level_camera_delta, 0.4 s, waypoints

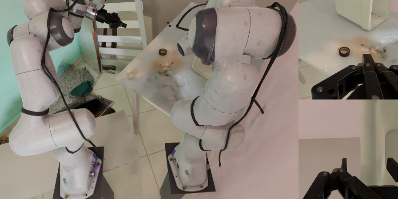R 454 516 867, 84 -19 50, 13 98 16, 68. L -119 675 1014, 91 42 0, 0 0 -100, 1. Camera 916, 3 81 58, 100 -4 0

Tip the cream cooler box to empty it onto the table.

R506507500497501501501 L500500500500500500499
